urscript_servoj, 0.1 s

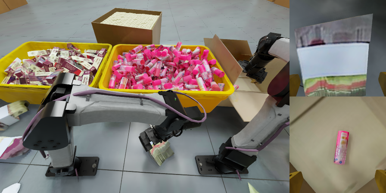R joints -28 110 96 -51 6 12, 400 -542 143, 32 -28 -91, -66 -75 -1, 88. L joints -79 113 91 -70 -7 -109, 90 -42 85, 12 6 -99, 50 -87 0, 93. Camera -87 13 566, 64 -1 -77, -1 -100 0
servoj([-0.4911, 1.9223, 1.6681, -0.8869, 0.0973, 0.2164]) # right
rq_move(18) # right
servoj([-1.3768, 1.9689, 1.5850, -1.2270, -0.1240, -1.8990]) # left
rq_move(2) # left

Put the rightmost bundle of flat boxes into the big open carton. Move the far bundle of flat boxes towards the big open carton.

servoj([-0.4795, 1.8367, 1.8616, -1.1874, 0.1207, 0.2945]) # right
rq_move(1) # right
servoj([-1.3382, 1.8569, 1.7577, -1.4953, -0.1195, -1.8526]) # left
rq_move(0) # left
